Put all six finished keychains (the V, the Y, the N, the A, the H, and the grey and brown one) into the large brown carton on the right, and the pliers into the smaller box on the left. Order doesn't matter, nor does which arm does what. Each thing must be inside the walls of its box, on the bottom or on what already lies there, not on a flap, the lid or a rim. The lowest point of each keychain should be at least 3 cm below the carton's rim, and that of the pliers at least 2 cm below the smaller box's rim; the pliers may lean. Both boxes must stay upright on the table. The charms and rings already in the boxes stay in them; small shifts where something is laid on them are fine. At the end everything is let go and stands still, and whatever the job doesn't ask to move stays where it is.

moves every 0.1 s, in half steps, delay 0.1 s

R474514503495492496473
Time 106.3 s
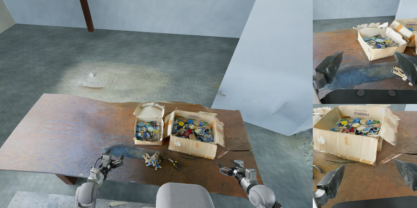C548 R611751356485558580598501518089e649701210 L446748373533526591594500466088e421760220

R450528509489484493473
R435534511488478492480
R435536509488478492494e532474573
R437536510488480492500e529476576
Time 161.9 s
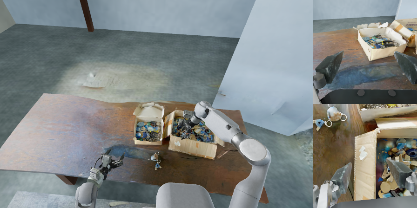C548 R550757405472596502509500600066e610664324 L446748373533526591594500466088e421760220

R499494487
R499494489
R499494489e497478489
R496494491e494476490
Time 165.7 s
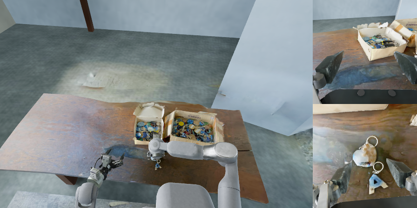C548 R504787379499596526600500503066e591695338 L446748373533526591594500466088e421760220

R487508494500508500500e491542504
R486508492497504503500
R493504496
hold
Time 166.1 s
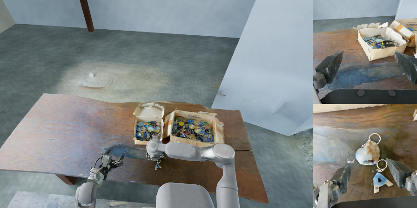C548 R503788379500597526600500500066e589700338 L446748373533526591594500466088e421760220

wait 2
R499520510
R499538520
R502542517
R501536511
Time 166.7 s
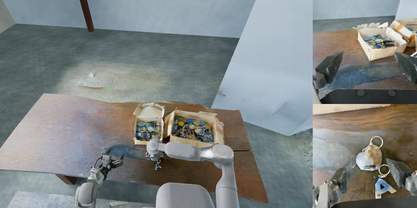C548 R503793382500597526600500500066e589702339 L446748373533526591594500466088e421760220

R498524506
R499516502
R498508499500500500460
R500504500500500500460
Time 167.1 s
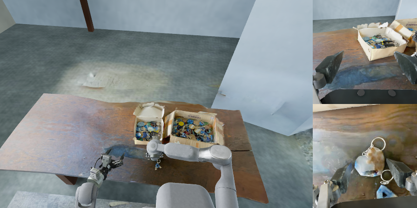C548 R503796382500597526600500500061e588704339 L446748373533526591594500466088e421760220

R498502499500500500460
R499502498500500500460
R499502498500500500460
R499504498500500500460
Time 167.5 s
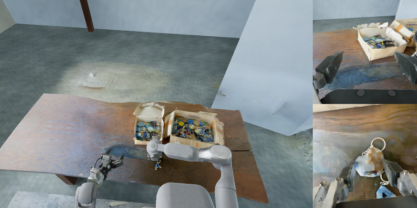C548 R503796383500597526600500499051e588703339 L446748373533526591594500466088e421760220

R499496498
R499486498
R502460501
R506436508e511480499
R517424521e519474497
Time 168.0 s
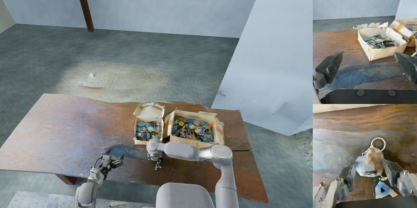C548 R503792382501597525600499499051e589702339 L446748373533526591594500466088e421760220

R526424528
R521452522
R507482512
hold
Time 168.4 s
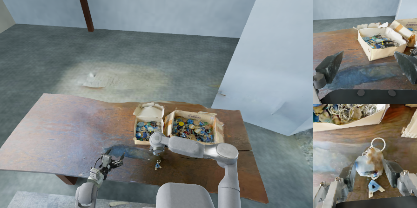C548 R507780386500597526600500499051e592697338 L446748373533526591594500466088e421760220

hold
R512464509502498499490
R524428519
R539418538506498502490
R549428547508498502490
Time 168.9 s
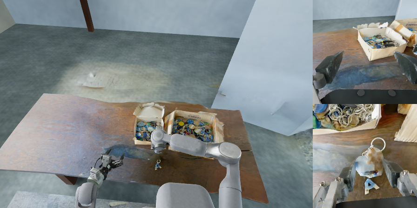C548 R511770389500596527600500502051e596693337 L446748373533526591594500466088e421760220

R556454546506500502490
R554470546506500502490
R558486547504500499490
R558492547504500499490e531480486
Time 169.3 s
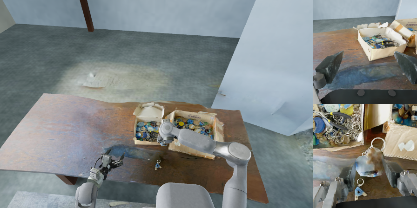C548 R520764397499595530600500503051e602690334 L446748373533526591594500466088e421760220

R560496547e531480486
R565496549504500499490
R564498548
R560500545504500501490
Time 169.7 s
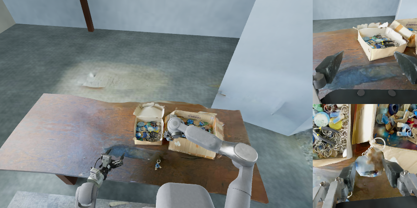C548 R533763407499594533600500504051e609687331 L446748373533526591594500466088e421760220

R560500545e524488488
R561502543502500499490e520486489
R564498546
R562498546504500499490
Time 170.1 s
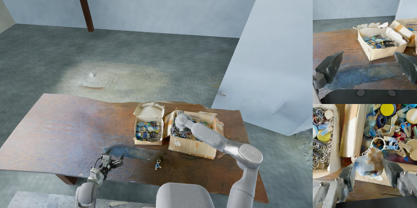C548 R543764415498594535600500506051e612685329 L446748373533526591594500466088e421760220

R562500546
R568498548504500499490
R575496552505500495490
R578504550506500493490
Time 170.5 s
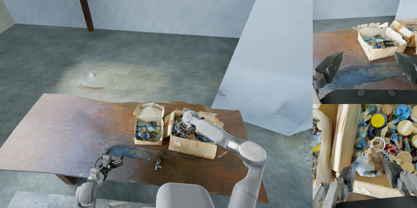C548 R554765425495593536600503507051e611674327 L446748373533526591594500466088e421760220

R569522544506500493490e487486501
R557538536505500495490
R530560519
R519572507502500501490
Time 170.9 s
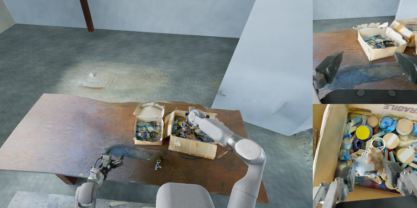C548 R564769432497592540600499508051e609670327 L446748373533526591594500466088e421760220

R508570502
R507564498e489520511
R502536499500500500516e488506507
R502514499499500498516
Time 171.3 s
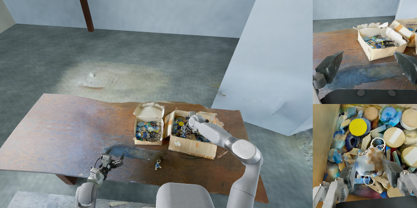C548 R565781433497591541600500508051e608675329 L446748373533526591594500466088e421760220

R500502500500500500514
R500500500500500500505
hold
hold
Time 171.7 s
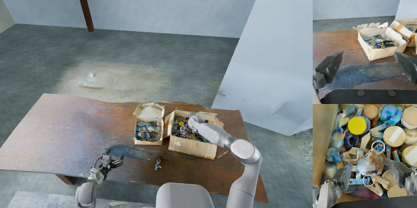C548 R565782433497591541600500508065e608675329 L446748373533526591594500466088e421760220

hold
R497462489
R491424479
R482414468
R476432452
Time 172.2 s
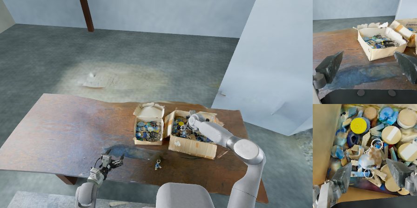C548 R565774429497592540600499508065e609670327 L446748373533526591594500466088e421760220

R473454441502498501484
R472462445502498501484
R482478466500498500488
R485480473
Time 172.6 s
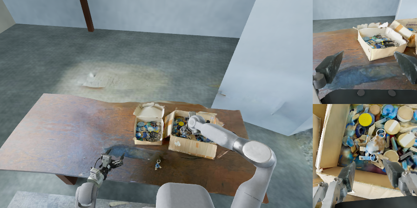C548 R559765418497591540600500509050e614662321 L446748373533526591594500466088e421760220

R488480468
R484478467
R489484480
R492488485
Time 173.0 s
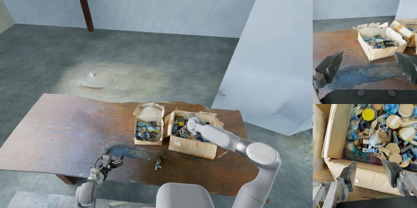C548 R557762413497592540600499509050e615659318 L446748373533526591594500466088e421760220

R494488486e514506494
R492488485e516508494
R489492487
R491496487
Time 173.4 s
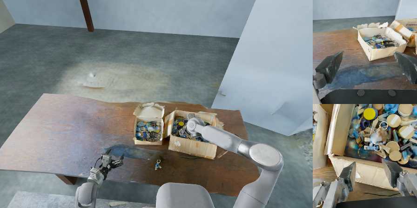C548 R556760410497591541600499508050e617659317 L446748373533526591594500466088e421760220

R494492490
R494490490
R494490490e514508495
R495492495e515514498
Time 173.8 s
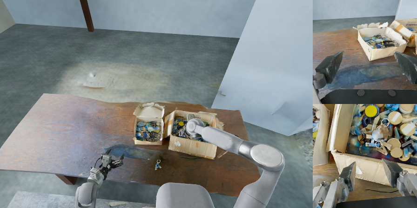C548 R555759408497591540600499508050e617659317 L446748373533526591594500466088e421760220

R495500496
hold
hold
hold
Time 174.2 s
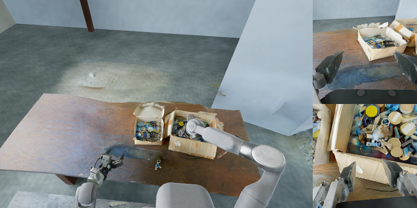C548 R555759407497591541600499509050e618661317 L446748373533526591594500466088e421760220

hold
R470524479498496499500e492512512
R398578425491484495500e466540542
R316634344481468493500e434576575
R360598375485474496500e450558555
R359588350484474500500e445570551
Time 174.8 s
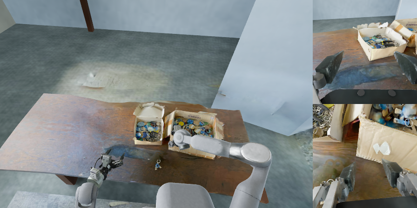C548 R534774390496594534598497520050e612670325 L446748373533526591594500466088e421760220

R354580328485474500500e436584553
R364572322482472504500e440578544
R442528418493488502500e474538518
R484504481
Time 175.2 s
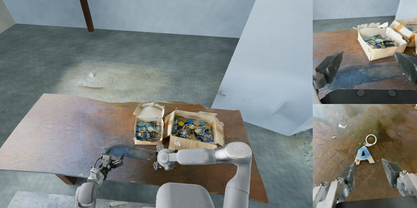C548 R511788362492596525594499535050e602682333 L446748373533526591594500466088e421760220

hold
hold
hold
R494520509
R488538520
